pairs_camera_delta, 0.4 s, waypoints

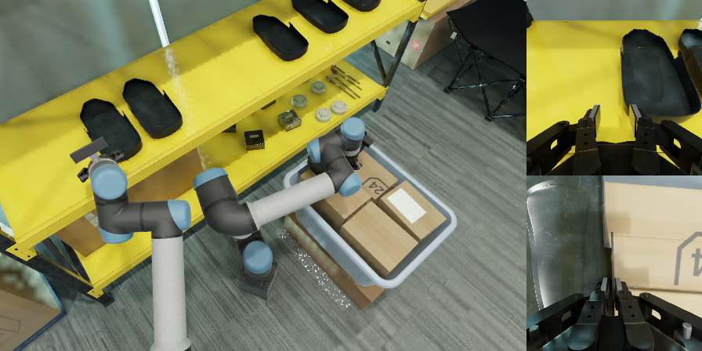R 331 -40 1371, 14 40 91, 69 62 -38, 7. L -492 -41 1031, -49 -20 85, 78 -54 32, 35. Camera 1503, 0 -52 -86

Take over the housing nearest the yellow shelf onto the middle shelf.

R: position x=-2 y=-12 z=-20 rotation rx=+0.0 ry=+0.1 rz=-0.1 grip=-7 | L: position x=+0 y=+0 z=+0 rotation rx=+0.0 ry=+0.0 rz=+0.0 grip=+1
